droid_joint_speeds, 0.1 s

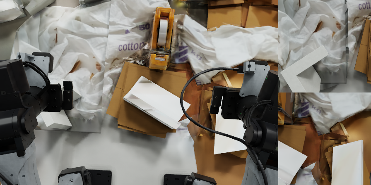R joints -13 77 100 -84 -7 -11, 276 -230 331, 51 1 -86, 0 -100 -1, 98. L joints 13 76 99 -85 6 11, 267 235 323, 47 0 -88, 1 -100 0, 98. Camera 148 2 983, 17 1 -98, 5 -100 0

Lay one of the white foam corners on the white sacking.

[0.00, 0.00, 0.00, 0.00, 0.00, 0.00, 0.00, 0.19, -0.30, -0.40, -0.01, -0.19, -0.49, 0.20]
